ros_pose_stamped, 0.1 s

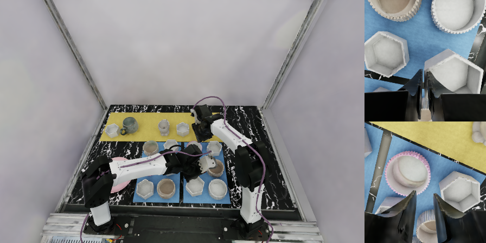R 408 -122 112, 41 19 -89, 41 -91 0, 24. L 202 -89 100, 14 -56 -82, -97 -24 0, 4. Camera -121 -54 885, 65 4 -76, 4 -100 -2
right_pose: {position: {x: 0.4084, y: -0.1218, z: 0.1124}, orientation: {x: -0.951, y: -0.206, z: -0.227, w: 0.050}}
right_gripper: {position: 0.0240}
left_pose: {position: {x: 0.2025, y: -0.0892, z: 0.0997}, orientation: {x: 0.752, y: -0.586, z: 0.237, w: 0.186}}
left_gripper: {position: 0.0039}

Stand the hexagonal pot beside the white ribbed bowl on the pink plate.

right_pose: {position: {x: 0.4084, y: -0.1218, z: 0.1124}, orientation: {x: -0.951, y: -0.206, z: -0.226, w: 0.050}}
right_gripper: {position: 0.0244}
left_pose: {position: {x: 0.1998, y: -0.0703, z: 0.1485}, orientation: {x: 0.760, y: -0.569, z: 0.250, w: 0.191}}
left_gripper: {position: 0.0000}
